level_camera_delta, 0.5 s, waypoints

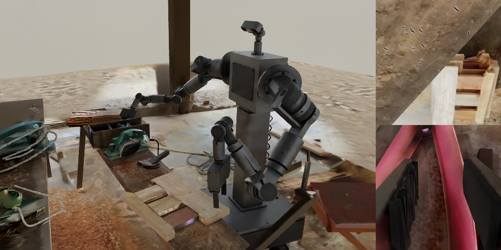R -506 907 2390, -39 73 -56, -80 4 60, 26. L 134 758 1186, 5 100 -1, 39 -1 92, 96. Camera 935, 0 34 94, 100 0 0

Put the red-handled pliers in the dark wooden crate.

R499510500500500500499
